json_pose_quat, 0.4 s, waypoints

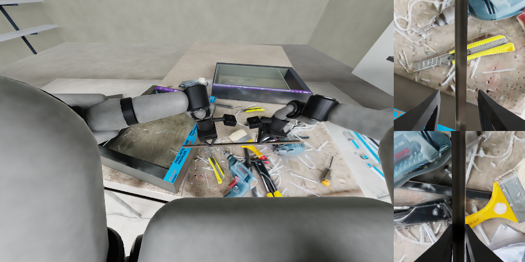R 439 -209 143, -1 25 -97, 100 5 0, 12. L 430 5 156, 1 -24 -97, -100 -5 1, 38. Base. Camera 63 61 588, 70 -1 -71, -1 -100 0
{"right": {"position": [0.439, -0.209, 0.143], "rotation": [0.091, -0.682, -0.720, -0.090], "gripper": 0.012}, "left": {"position": [0.430, 0.005, 0.156], "rotation": [0.086, 0.721, -0.682, 0.086], "gripper": 0.038}, "base": [0.000, 0.000, 0.000]}

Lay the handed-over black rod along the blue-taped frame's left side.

{"right": {"position": [0.439, -0.209, 0.142], "rotation": [0.092, -0.681, -0.721, -0.087], "gripper": 0.000}, "left": {"position": [0.430, 0.002, 0.144], "rotation": [0.085, 0.722, -0.681, 0.085], "gripper": 0.037}, "base": [-0.001, 0.001, 0.000]}
